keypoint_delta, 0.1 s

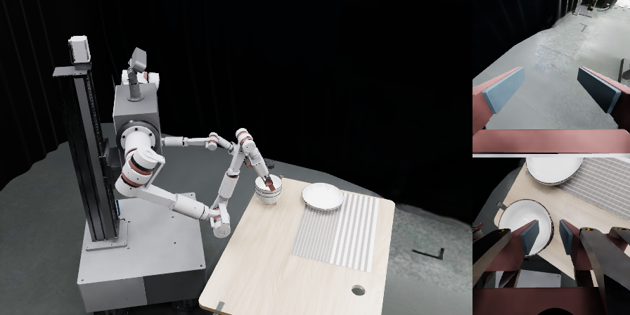R 143 1184 1531, 39 90 21, 22 13 -97, 32. L 109 1540 2188, 74 66 13, 17 1 -99, 78. Base. Camera 1318, 0 56 83, 100 0 0

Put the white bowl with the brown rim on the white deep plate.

R502507499501500496499499505 L500500500500500500500500500 B500500500
